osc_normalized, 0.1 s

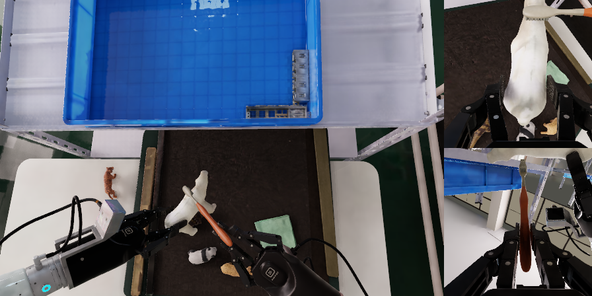R 416 65 340, 53 85 5, -81 52 -27, 13. L 433 181 238, 45 -66 -60, -52 -74 43, 50. Camera 446 8 895, 23 11 -97, 7 -99 -10

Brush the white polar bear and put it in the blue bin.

[-0.009, 0.009, -0.010, 0.020, 0.016, -0.014, 1.00, 0.000, 0.000, 0.000, 0.000, 0.000, 0.000, 0.80]
